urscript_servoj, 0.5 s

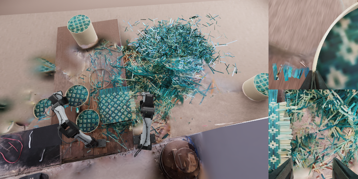R joints -12 76 98 -83 -7 -12, 274 -267 315, 50 2 -87, 4 -100 0, 49. L joints 35 112 91 -37 9 14, 424 496 137, 53 18 -83, 32 -95 0, 3. Camera -26 -201 1453, 34 1 -94, -8 -100 -5
servoj([-0.2039, 1.3236, 1.7042, -1.4477, -0.1202, -0.2128]) # right
rq_move(127) # right
servoj([0.6113, 1.9535, 1.5967, -0.6408, 0.1592, 0.2459]) # left
rq_move(247) # left

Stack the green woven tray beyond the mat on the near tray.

rq_move(126) # right
servoj([0.8458, 1.5855, 1.1014, -0.7448, 0.4869, 0.8968]) # left
rq_move(255) # left
